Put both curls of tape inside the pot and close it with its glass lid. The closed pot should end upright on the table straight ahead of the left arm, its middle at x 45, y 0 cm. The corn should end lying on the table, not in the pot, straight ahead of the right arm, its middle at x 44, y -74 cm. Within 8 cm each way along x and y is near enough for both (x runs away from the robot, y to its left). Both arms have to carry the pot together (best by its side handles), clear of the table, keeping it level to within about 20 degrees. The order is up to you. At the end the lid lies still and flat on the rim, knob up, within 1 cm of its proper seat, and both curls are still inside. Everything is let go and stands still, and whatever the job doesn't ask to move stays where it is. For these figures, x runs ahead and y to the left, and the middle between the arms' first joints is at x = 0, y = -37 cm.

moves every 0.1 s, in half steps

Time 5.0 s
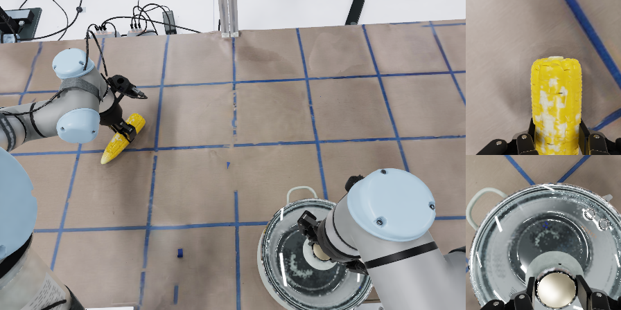C564 R535656273500600500577500436048 L407697362500600500584500446045

R500500500500500500460 L500500500500500500460
R500500500500500500460 L500500500500500500460
R500500500500500500460 L500500500500500500460
hold
L500484500
L500468500
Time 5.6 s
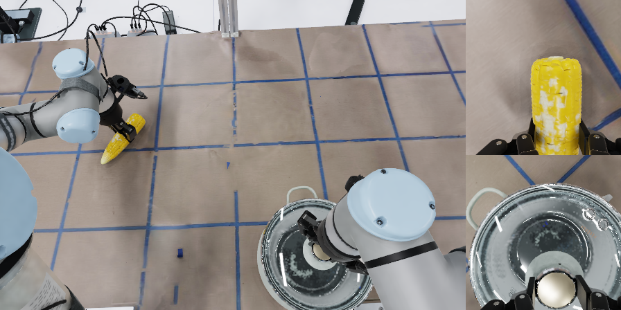C564 R535656273500600500577500436048 L407697362500600500584500446045

L504434500
L509404504
L540402501
L571406500
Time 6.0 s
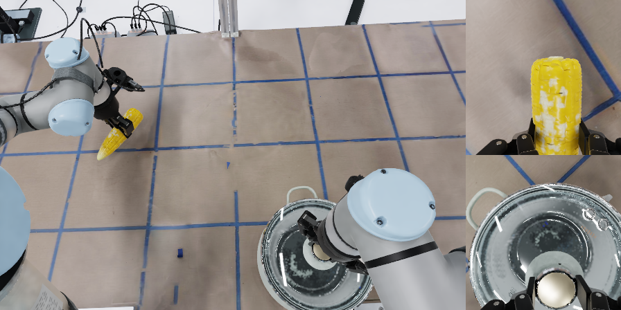C564 R535656273500600500577500436048 L408689362500600500584500446045

L622430497
L666452495
L699470494
L720482494
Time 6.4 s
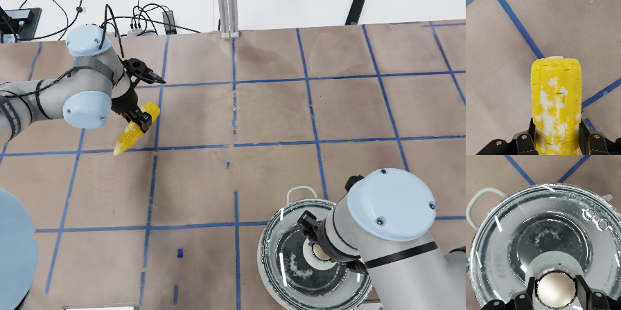C564 R535656273500600500577500436048 L426682361500600500584500446045

L732490492
L737496490
L739498490
L741500489
